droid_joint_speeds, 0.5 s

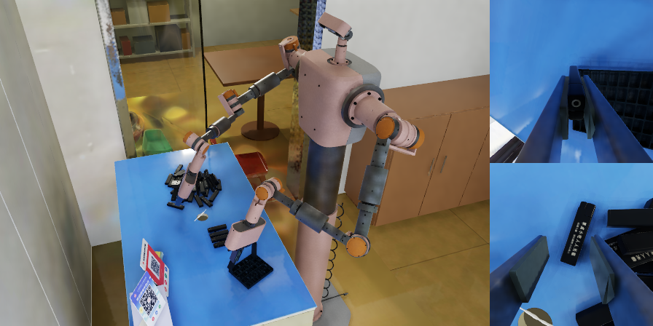R joints 161 -102 -151 -35 30 81 65, 645 -92 48, 40 -16 -90, -38 -93 0, 37. L joints -116 -65 142 -107 -22 90 14, 530 317 72, 34 -3 -94, -87 -39 -30, 10. Camera 825 1243 1141, -28 -78 -56, -94 34 0

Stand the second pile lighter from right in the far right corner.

[0.00, 0.00, 0.00, 0.00, 0.00, 0.00, 0.00, 0.53, 0.03, 0.02, 0.00, -0.03, 0.01, -0.01, -0.01, 1.00]
